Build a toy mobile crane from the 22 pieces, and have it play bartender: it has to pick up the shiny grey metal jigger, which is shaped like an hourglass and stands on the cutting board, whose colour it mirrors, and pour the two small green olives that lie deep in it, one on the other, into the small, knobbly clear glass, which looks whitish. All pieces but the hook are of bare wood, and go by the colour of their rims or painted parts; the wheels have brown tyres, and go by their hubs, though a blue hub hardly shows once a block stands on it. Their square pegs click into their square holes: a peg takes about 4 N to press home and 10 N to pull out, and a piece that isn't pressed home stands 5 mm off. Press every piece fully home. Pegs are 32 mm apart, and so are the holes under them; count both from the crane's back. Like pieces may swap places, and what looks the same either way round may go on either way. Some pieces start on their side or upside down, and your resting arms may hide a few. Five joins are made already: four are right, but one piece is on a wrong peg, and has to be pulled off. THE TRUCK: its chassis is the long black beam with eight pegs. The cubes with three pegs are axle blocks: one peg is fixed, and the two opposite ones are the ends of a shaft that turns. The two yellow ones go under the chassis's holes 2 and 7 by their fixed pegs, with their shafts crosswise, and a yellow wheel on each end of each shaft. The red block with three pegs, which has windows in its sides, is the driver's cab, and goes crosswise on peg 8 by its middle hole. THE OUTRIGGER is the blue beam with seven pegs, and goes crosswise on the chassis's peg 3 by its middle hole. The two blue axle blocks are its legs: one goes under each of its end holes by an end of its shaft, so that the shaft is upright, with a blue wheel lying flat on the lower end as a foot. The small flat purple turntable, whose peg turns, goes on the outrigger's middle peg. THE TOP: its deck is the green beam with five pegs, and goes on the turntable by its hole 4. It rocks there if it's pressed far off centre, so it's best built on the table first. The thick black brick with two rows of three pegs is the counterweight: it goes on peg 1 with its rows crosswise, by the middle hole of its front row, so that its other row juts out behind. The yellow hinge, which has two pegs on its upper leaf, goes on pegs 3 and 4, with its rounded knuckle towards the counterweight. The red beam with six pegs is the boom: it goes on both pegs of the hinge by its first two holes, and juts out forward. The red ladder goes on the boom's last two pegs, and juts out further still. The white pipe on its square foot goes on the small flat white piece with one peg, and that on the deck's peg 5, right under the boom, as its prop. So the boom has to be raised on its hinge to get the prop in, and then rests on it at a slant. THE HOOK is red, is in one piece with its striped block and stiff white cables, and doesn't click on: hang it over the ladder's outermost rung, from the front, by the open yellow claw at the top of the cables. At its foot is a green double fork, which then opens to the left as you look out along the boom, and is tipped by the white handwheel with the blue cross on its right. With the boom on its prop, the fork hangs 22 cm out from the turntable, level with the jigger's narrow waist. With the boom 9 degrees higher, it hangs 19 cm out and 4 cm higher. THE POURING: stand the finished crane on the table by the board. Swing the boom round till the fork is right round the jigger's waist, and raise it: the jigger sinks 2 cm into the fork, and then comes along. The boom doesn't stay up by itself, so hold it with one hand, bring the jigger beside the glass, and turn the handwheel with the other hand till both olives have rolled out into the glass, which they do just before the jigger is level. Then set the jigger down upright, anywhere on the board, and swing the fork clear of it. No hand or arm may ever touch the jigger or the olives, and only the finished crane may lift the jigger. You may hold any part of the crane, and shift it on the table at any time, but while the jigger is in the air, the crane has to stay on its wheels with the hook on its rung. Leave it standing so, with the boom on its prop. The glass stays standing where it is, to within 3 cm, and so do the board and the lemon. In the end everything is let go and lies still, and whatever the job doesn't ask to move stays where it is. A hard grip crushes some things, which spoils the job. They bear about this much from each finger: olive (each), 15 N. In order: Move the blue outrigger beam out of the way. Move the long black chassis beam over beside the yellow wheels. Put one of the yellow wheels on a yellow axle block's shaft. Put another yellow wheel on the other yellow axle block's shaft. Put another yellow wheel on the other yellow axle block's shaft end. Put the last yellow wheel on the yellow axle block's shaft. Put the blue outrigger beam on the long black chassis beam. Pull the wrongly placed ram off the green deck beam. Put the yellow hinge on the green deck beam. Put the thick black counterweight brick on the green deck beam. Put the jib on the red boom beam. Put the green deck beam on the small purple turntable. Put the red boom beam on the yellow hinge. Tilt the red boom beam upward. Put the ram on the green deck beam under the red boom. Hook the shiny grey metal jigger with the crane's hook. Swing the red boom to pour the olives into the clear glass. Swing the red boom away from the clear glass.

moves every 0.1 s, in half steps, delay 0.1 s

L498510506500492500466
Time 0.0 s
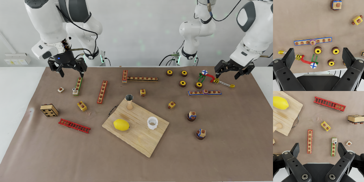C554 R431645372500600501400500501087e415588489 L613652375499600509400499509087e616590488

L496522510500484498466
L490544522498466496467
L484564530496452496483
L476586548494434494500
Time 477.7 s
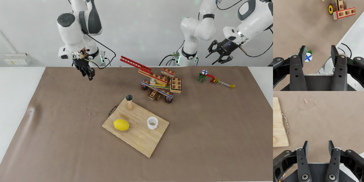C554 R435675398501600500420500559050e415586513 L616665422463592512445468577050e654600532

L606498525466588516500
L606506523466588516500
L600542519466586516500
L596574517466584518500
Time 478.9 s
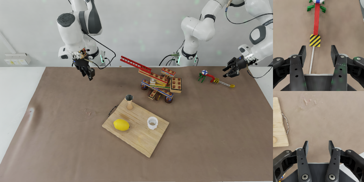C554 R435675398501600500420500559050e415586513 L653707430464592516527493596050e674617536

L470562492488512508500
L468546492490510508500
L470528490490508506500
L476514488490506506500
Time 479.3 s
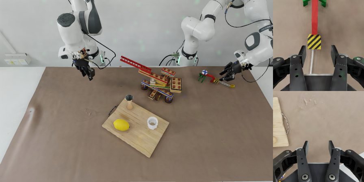C554 R435675398501600500420500559050e415586513 L652715431464592517529494595050e676619535

L478508486490506506500
L480506486490506506500
L480506486490506506500
L480504486490506506500
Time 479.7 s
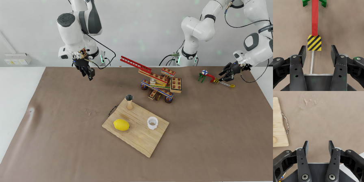C554 R435675398501600500420500559050e415586513 L651715431465592516530495595050e676620535

L482504488492504508500
L486502492494502506500
L492500494496502506500
L496500498
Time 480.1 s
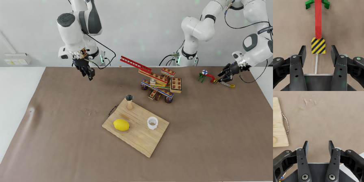C554 R435675398501600500420500559050e415586513 L649716430462592514532499595050e678623535

hold
L504500502
L504500502
L506500504
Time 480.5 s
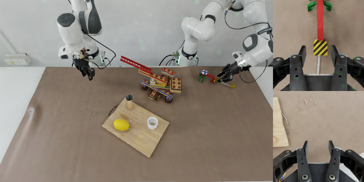C554 R435675398501600500420500559050e415586513 L648716429461591513532500595050e679624536

L506500504
L506500504
L506500504
L506500504
L506500504
L504500504
L504500504
L504500502
L504498502
L504498502
L504498500
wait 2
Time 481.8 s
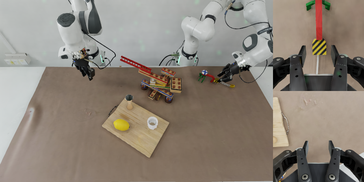C554 R435675398501600500420500559050e415586513 L649716430462592514533499595050e679623536

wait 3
L496506500
L492516502500498500500
L490516502
L488524504
L486530504
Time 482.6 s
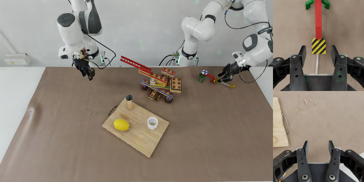C554 R435675398501600500420500559050e415586513 L649716430463592514533499595050e678623535

L484534504
L486532502
L486532500
L486532498
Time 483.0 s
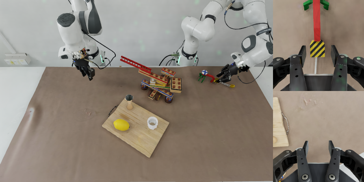C554 R435675398501600500420500559050e415586513 L648719431462591515532498595050e678623535

L486530498
L486526498
L488522496
L490518496
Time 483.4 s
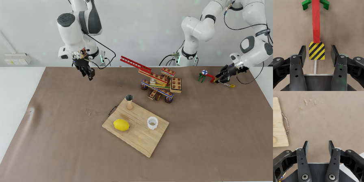C554 R435675398501600500420500559050e415586513 L648720431462591515533499595050e679623535

L490518494
L490516494
L490516494
L490514496500498498460
L494510498500498498460
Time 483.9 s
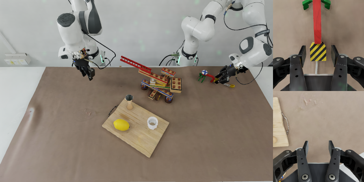C554 R435675398501600500420500559050e415586513 L647722431462592514533499594048e679623535

L496504498500498500460
L500500500500498500468
L500500500500498500471
L500500500500498500471
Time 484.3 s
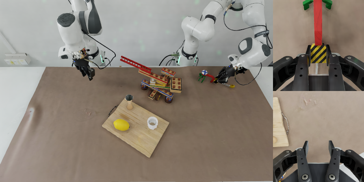C554 R435675398501600500420500559050e415586513 L646722431463592514532499595029e679623534

L500500500500498500471
hold
hold
hold
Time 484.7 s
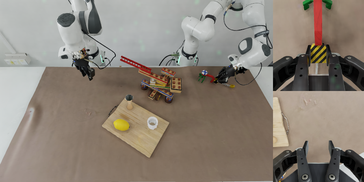C554 R435675398501600500420500559050e415586513 L646722431463592514532499595029e679623535

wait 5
L500484500
L500466500
L498428500
L498392502
L480350502500502500490
L464322498
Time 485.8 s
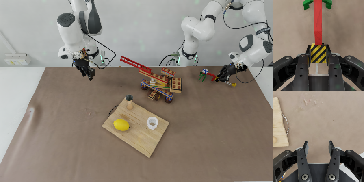C554 R435675398501600500420500559050e415586513 L646713430466593513532498595029e676621536

L430316493496504498490
L402320489494504496490
L372340489492506494490
L352358489492508492490
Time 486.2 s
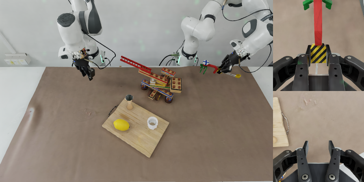C554 R435675398501600500420500559050e415586513 L635689427473596510532500595029e672616537

L340370489492510490490e480460458
L334378489494512488490e470448440
L334382485496512486490
L336384481498512482490
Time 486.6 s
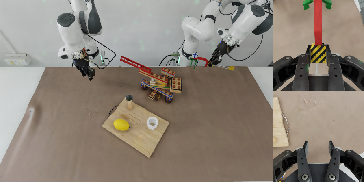C554 R435675398501600500420500559050e415586513 L612672424480598503536504593029e669611532

L334384477498512480490
L332384477500512480490
L326396485496516480490
L320406491490520482490
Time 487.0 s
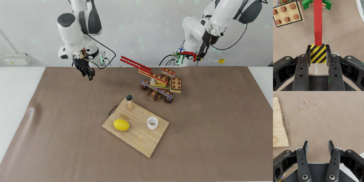C554 R435675398501600500420500559050e415586513 L588657420490599497541506591029e660601521

L312432509480530484490
L306454523472538488490e420458469
L306488537460548492490e444474490
L316514547452552494490
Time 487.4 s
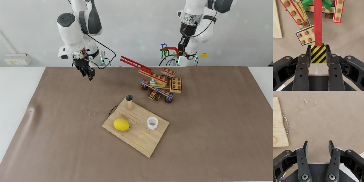C554 R435675398501600500420500559050e415586513 L559650420496598483557516581029e648594514

L326536555444556490490
L332548565442558488490
L333554569440558484490
L331554569440556480490
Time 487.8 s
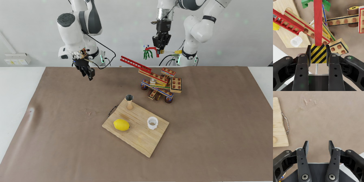C554 R435675398501600500420500559050e415586513 L532656427492588453578535552029e640591514

L330556565440552474490
L326556561438548468490
L322558557438542464490
L316558553438538462490
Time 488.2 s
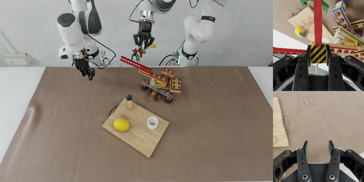C554 R435675398501600500420500559050e415586513 L508664437487568428593534516029e625588513

L312554543436532458490
L308550535434526456490
L312550497436520458490
L316554461440514460490
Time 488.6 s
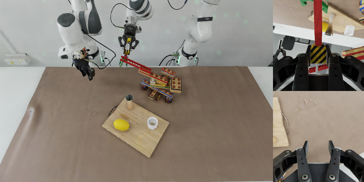C554 R435675398501600500420500559050e415586513 L482672443483542411598513488029e599590507

L369544403458506472490
L417534359476498482490
L479510348488494490490e452532442
L519488354494494496490e498508454
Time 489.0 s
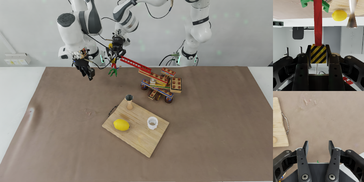C554 R435675398501600500420500559050e415586513 L467682424484527405599499483029e578597498

L547478398
L562474440
L560472478
L558472498
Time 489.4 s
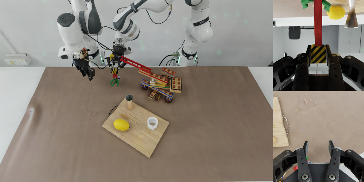C554 R435675398501600500420500559050e415586513 L473682412485528405599499484029e579598494

L546472506
L534474504
L524476502
L518478498
